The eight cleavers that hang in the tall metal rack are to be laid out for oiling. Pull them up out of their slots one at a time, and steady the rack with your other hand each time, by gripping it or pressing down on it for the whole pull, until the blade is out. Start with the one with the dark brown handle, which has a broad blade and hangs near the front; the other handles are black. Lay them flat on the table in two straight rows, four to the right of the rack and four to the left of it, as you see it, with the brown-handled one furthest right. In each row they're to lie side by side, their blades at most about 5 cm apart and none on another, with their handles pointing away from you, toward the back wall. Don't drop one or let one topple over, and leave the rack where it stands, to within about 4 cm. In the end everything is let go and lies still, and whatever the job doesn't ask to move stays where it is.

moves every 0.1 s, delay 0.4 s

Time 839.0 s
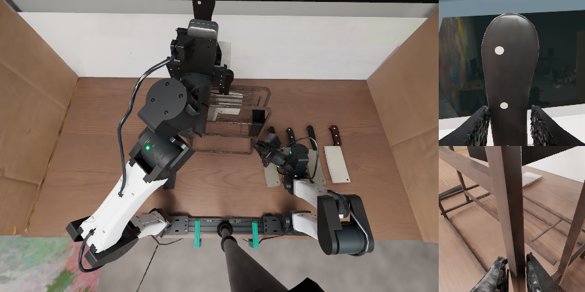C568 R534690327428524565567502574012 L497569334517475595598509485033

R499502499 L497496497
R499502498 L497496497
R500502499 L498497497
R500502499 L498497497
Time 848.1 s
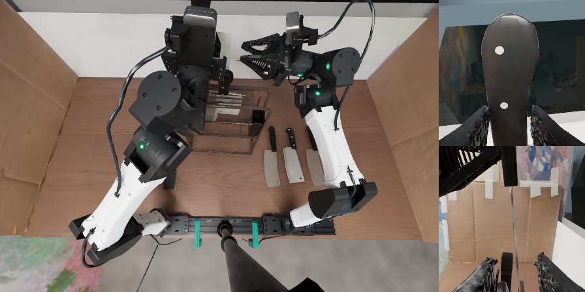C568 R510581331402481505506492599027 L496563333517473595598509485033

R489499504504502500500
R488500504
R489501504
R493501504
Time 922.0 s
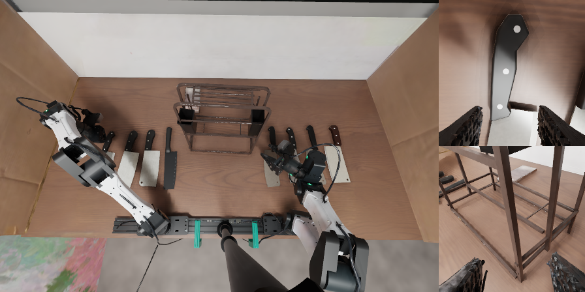C568 R544687317429526566569505572045 L374706335513598512599487499044

R500487499504496501500 L494500501
R501492500 L495506500
R501492501 L494507500
R502492502 L494506500
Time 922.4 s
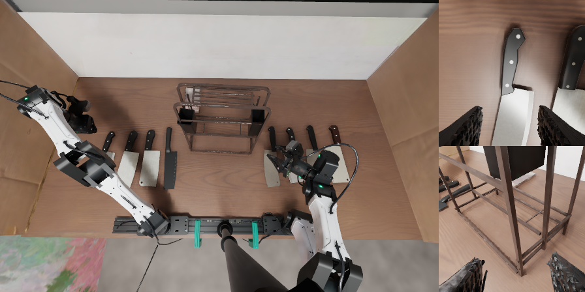C568 R548678314429526565569505573045 L373686336508598517600492499044

R501494502 L495504500
R501497501 L496502499
L497500498
L498500498
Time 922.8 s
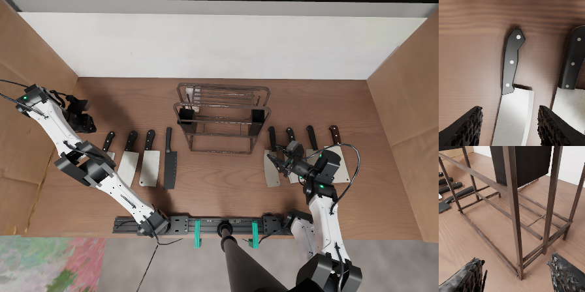C568 R548677313427525564567503574045 L373686337509598516600491499044

L499500498
hold
hold
hold
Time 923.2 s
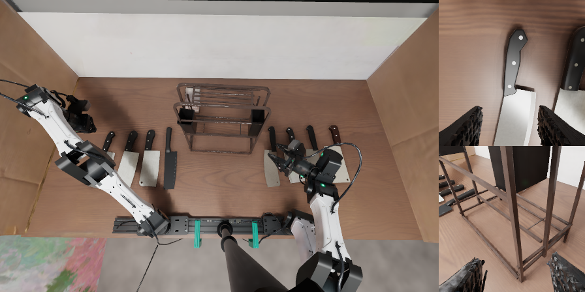C568 R548676313427524564566504575045 L372687337508598515600492499044

L512509500501502500511
L523519500501504500511
L535519497500505500505
L541508500502506501500
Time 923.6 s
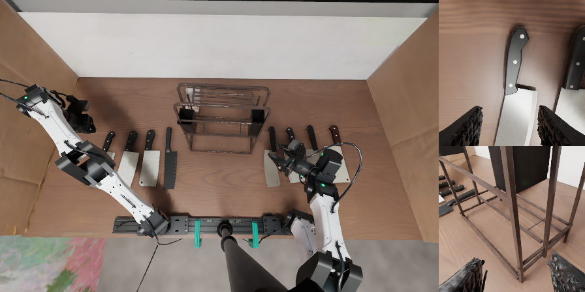C568 R548676313427524564566504575045 L372687337508599515600492499044

L542503504504507502500
L539504503504506502500
L539509502504505501500
L539513501503504500500
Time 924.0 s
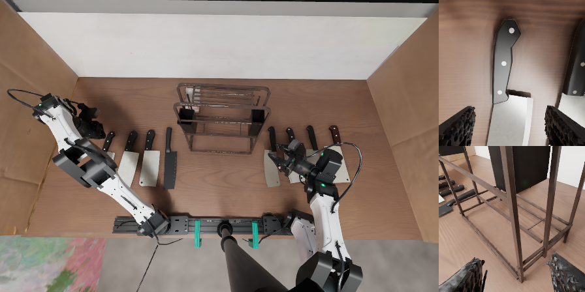C568 R548676313427524564566504575045 L377699335510599512599490496055

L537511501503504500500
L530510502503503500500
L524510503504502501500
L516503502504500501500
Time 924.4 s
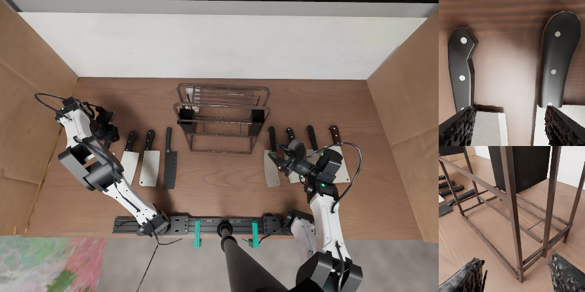C568 R548676313427524564566504575045 L388706336510599513599492488055

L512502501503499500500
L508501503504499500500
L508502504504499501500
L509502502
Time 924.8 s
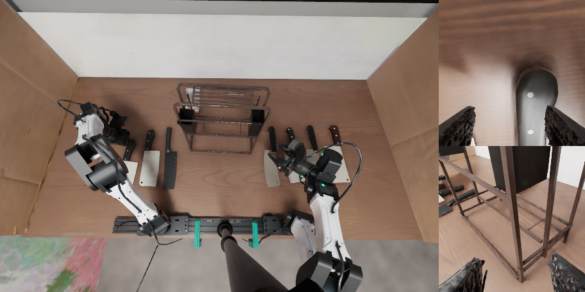C568 R548676313427524564566504575045 L396714336511599513598492483055

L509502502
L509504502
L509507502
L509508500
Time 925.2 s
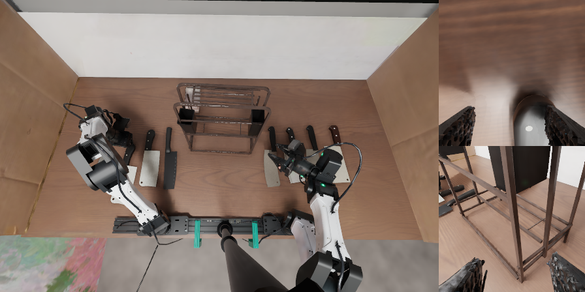C568 R548676313427524564566504575045 L397718336510599514598493484055

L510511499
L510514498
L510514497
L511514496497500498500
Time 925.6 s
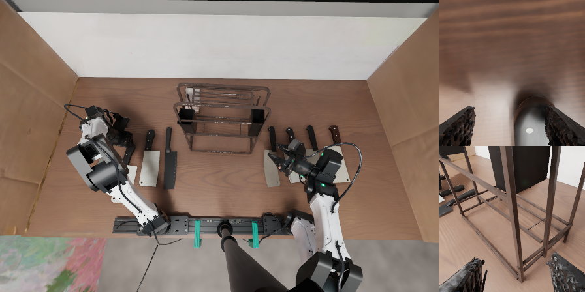C568 R548676313427524564566504575045 L397718337509598516598494484055

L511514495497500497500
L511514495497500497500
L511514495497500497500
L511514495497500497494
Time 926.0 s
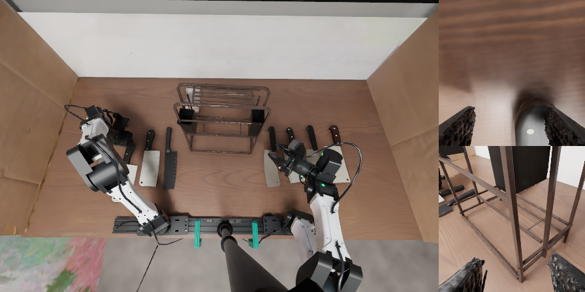C568 R548676313427524564566504575045 L396718337508598518598495483055

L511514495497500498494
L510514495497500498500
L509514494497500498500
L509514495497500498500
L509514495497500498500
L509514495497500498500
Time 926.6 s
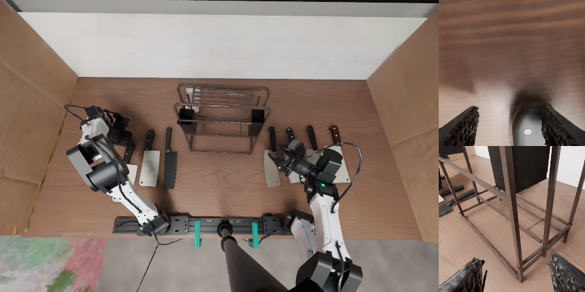C568 R548676313427524564566504575045 L397718338508598518598495483049

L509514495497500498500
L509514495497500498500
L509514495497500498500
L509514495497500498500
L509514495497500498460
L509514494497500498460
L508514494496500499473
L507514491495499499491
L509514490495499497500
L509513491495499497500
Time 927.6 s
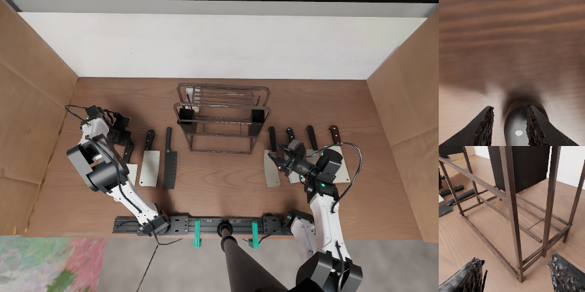C568 R548676313427524564566504575045 L397718338509598520598494483018

L509513491495499497500
L509513491495499497500
L509513491495500497500
L509513491495500497500
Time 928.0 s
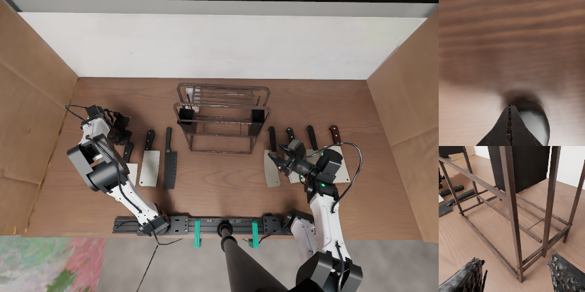C568 R548676313427524564566504575045 L397718339507598520598496483000

L509513491495500497500
L509513491495500497500
L509513491495500497500
L509513491495500497500
L509513491495500497500
L508503492495500497500
L506493493495500497500
L504483495496500498500
L499473503
L495470498503497502540
L493470493505495503540
L495471487505494502540
L495471485506493503519
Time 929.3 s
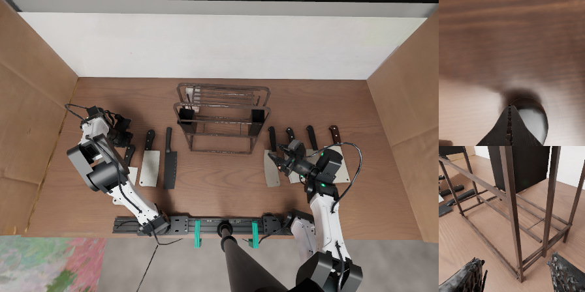C568 R548676313427524564566504575045 L399717334512599512598490484000

L495473485506493503509
L496477487506493503500
L495479492506494503500
L494479494506495503500
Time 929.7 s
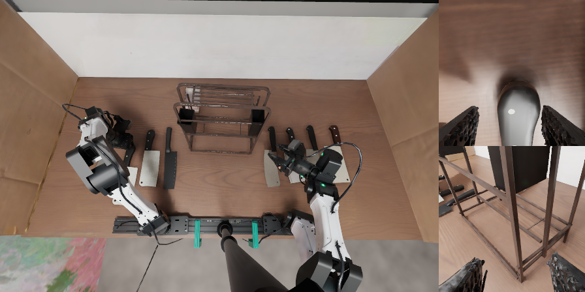C568 R548676313427524564566504575045 L400715331512599511598490486053

L493479496506495503500
L493479496506496504500
L494479496506496504500
L494479497506496504500
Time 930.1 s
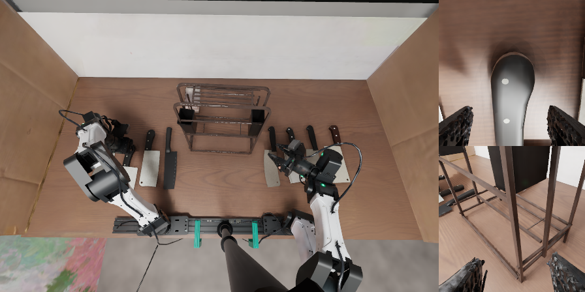C568 R548676313427524564566504575045 L401713325512599511599489491058

L493479500506496503500
L493480502506497503500
L494481504506497503500
L494481504506498503500
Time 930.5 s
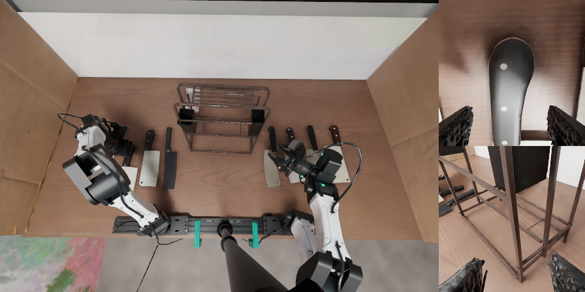C568 R548676313427524564566504575045 L401713322511599511599489493058

L494481504506498503500
L494481504506498503500
L495484504506498503500
L498490503504499502500
L500497501
